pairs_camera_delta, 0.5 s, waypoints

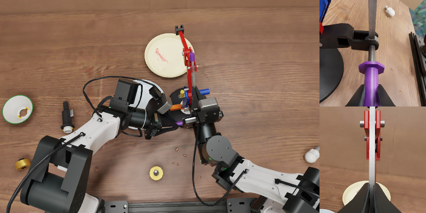R 95 -41 738, -20 -94 27, 98 -20 1, 5. L 44 56 826, 92 19 34, 14 65 -74, 12. Camera 917, -1 -32 -95

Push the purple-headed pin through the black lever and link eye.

R: position x=+0 y=+0 z=+0 rotation rx=+0.0 ry=+0.1 rz=+0.0 grip=-5 | L: position x=+6 y=-2 z=+0 rotation rx=-0.7 ry=-0.1 rz=-0.2 grip=-12
